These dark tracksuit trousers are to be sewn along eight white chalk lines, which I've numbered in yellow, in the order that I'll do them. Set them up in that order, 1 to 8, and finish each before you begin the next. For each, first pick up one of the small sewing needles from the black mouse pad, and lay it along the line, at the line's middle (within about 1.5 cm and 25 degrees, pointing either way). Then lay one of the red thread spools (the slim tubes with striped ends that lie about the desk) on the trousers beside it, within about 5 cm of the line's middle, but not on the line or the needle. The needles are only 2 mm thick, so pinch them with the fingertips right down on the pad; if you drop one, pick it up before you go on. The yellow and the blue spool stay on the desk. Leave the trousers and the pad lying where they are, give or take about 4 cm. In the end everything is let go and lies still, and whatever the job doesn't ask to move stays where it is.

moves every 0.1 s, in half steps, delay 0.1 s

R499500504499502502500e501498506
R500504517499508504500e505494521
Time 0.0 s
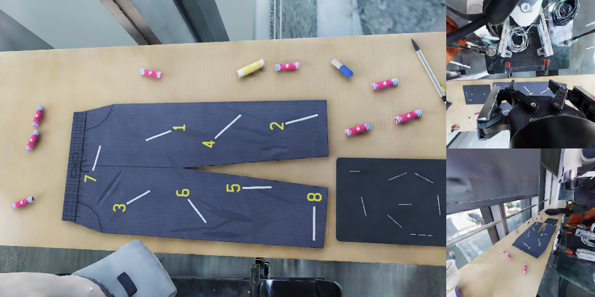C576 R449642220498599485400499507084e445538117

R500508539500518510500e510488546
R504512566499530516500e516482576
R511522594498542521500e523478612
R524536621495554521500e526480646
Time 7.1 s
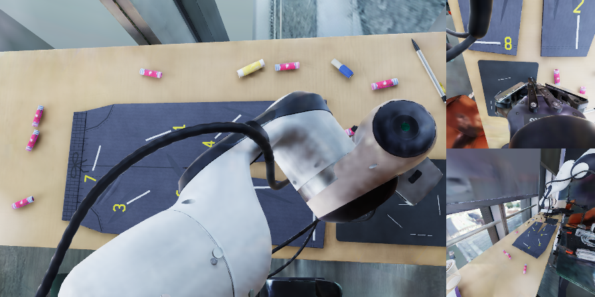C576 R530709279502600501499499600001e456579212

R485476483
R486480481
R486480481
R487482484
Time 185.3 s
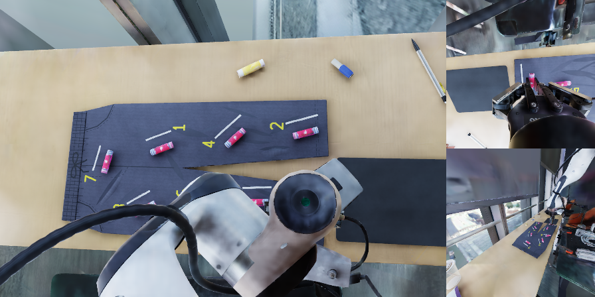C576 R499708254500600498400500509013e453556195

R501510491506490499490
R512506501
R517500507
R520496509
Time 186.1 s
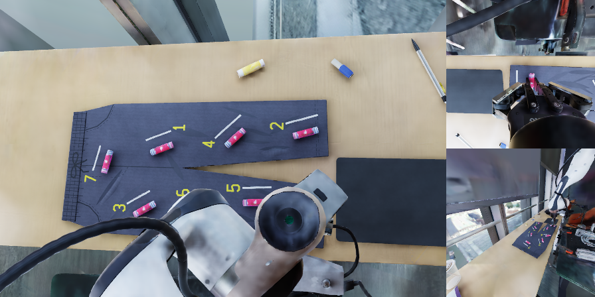C576 R497710250500600498400500502013e453555194

R511496512
R507496512
R500498510
R498500506
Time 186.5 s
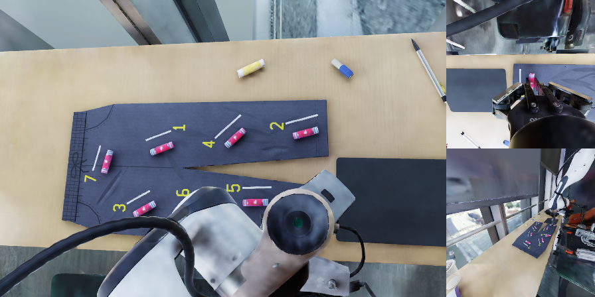C576 R499709251500600500400500503013e454555194

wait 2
R499502497
R499502497
R499502497
R499502497
R499502497
R499502497
R499502497
R501506496
R501510496
R501514496
R501514498
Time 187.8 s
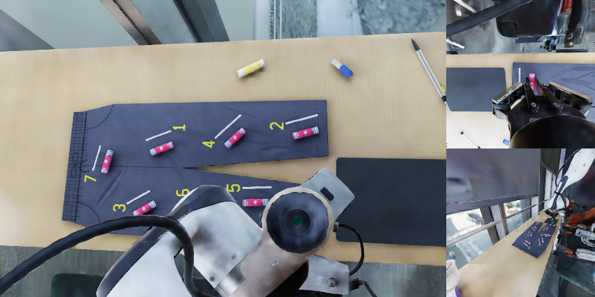C576 R498709252500600500400500503013e454556194

R502512501500500500514
R502506504500500500514
R504490505501500498514
R504476505501500498513
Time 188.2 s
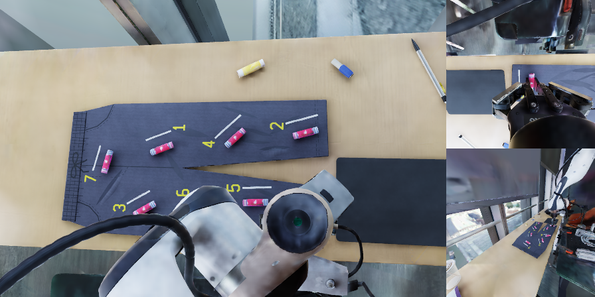C576 R498711251500600499400500504022e454556194

R502464504501500498505
R501452503
R495426494500500500540
R489404485500500500540
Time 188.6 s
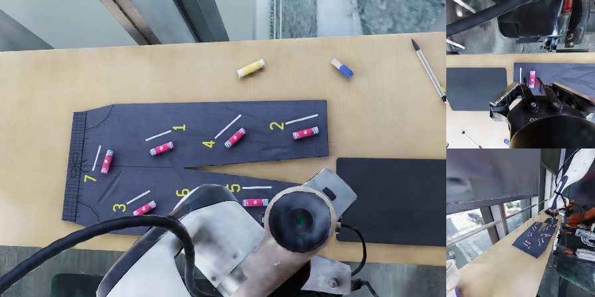C576 R499708252500600500400500503027e453554192

R477386460500502500540
R464376436500502500540
R452390421501502503538
R446406417502502504530
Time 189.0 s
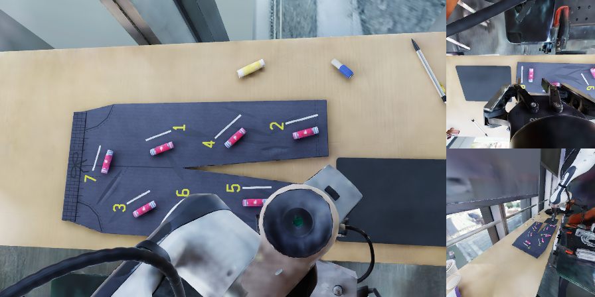C576 R499694249502600499400502503059e452547182

R449432426504504505521
R457450439503504502513
R466470457
R474482475
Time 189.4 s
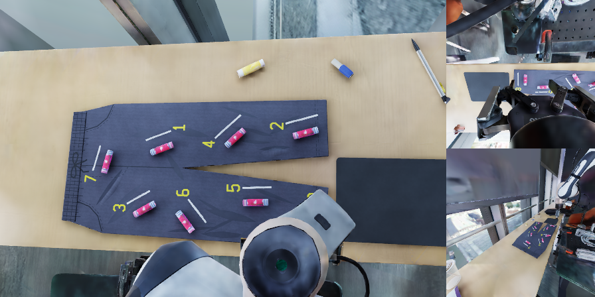C576 R495684240501600499400501503084e454539166

R481490485
R487494491
R490494493
R492494494
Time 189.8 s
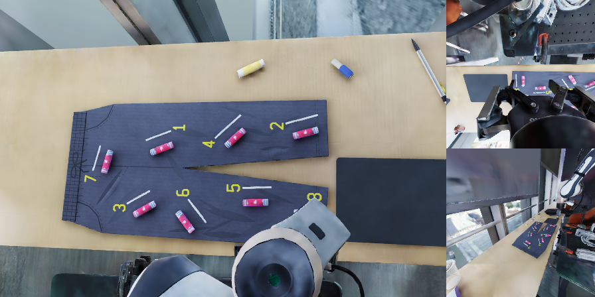C576 R493683239500600500400500504084e455538162

R493494495
R495494497
R497496498
hold
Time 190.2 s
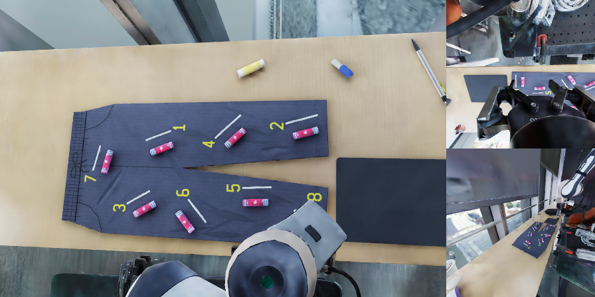C576 R492683238501600500400501504084e455538161

hold
hold
R503502502
R503502502
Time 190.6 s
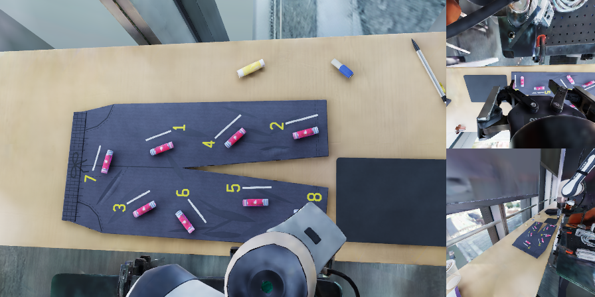C576 R492682238500600500400500504084e455538160

R503502502
R503502502
R503502502
R503502502
R503502502
R503502502
R503502502
R503502502
R503502502
R503502502
R503502502
R503502502
R503502502
hold
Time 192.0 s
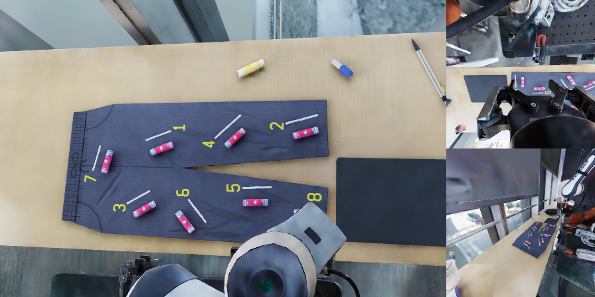C576 R492683238500600500400500504084e455538160

done
